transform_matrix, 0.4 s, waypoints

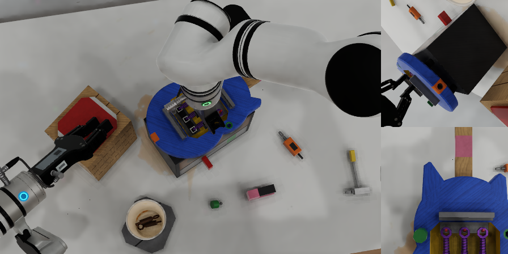R 371 -70 180, 3 -6 -100, -93 -36 0, 18. L 394 110 181, 57 -77 -29, 46 59 -66, 30. Camera 109 15 1037, 28 -6 -96, -22 -97 0
right matrix: 0.358 -0.933 0.026 0.371 -0.931 -0.359 -0.060 -0.070 0.065 -0.002 -0.998 0.180; gripper: 0.018
left matrix: -0.680 0.462 0.570 0.394 -0.239 0.595 -0.767 0.110 -0.694 -0.658 -0.294 0.181; gripper: 0.030

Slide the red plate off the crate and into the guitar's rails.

right matrix: 0.359 -0.933 0.025 0.371 -0.931 -0.360 -0.061 -0.069 0.066 -0.002 -0.998 0.180; gripper: 0.017
left matrix: -0.359 0.748 0.559 0.457 0.332 0.662 -0.672 0.166 -0.872 -0.056 -0.486 0.164
